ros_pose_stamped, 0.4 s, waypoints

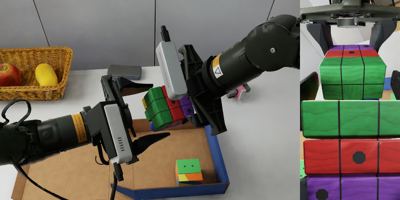R 258 -31 253, 29 46 -84, 85 27 44, 71. L 237 14 260, 36 -93 -11, -85 -28 -44, 90. Camera -85 41 652, 66 -3 -75, -5 -100 0
right_pose: {position: {x: 0.2576, y: -0.0314, z: 0.2529}, orientation: {x: -0.533, y: -0.798, z: -0.282, w: 0.007}}
right_gripper: {position: 0.0709}
left_pose: {position: {x: 0.2368, y: 0.0142, z: 0.2598}, orientation: {x: 0.502, y: -0.551, z: 0.621, w: 0.241}}
left_gripper: {position: 0.0895}

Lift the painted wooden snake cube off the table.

right_pose: {position: {x: 0.2575, y: -0.0318, z: 0.2528}, orientation: {x: -0.533, y: -0.798, z: -0.282, w: 0.006}}
right_gripper: {position: 0.0547}
left_pose: {position: {x: 0.2399, y: 0.0142, z: 0.2589}, orientation: {x: 0.505, y: -0.549, z: 0.622, w: 0.237}}
left_gripper: {position: 0.0656}
